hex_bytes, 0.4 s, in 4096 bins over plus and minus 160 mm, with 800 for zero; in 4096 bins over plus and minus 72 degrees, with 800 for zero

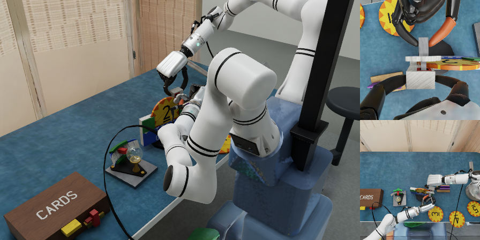R -15 582 1083, 14 97 -20, -78 -2 -63, 44, tips 1 90 127, -11 129 157, -18 81 95, -35 85 84, -51 84 72. L 17 591 1034, -53 41 74, 80 -4 60, 15, tips 0 93 119, 20 110 154, 26 76 99, 42 76 86, 54 81 69. Camera 762, 0 55 84, 100 0 0

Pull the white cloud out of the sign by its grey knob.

800800800800800800FFF8008008008008008008008008008008008008008008007947FD718800800800FFF800800800800800800800800800800800800800800800
